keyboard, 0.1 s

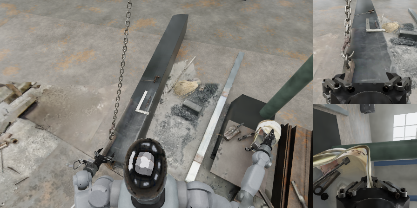R 848 1149 558, 62 15 77, 15 -99 8, 9. L -343 1225 432, 26 57 78, 95 -1 -31, 97. Camera 1382, 0 82 57, 100 0 0

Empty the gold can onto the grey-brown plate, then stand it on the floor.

R> a2 f1 s2 i1 x9
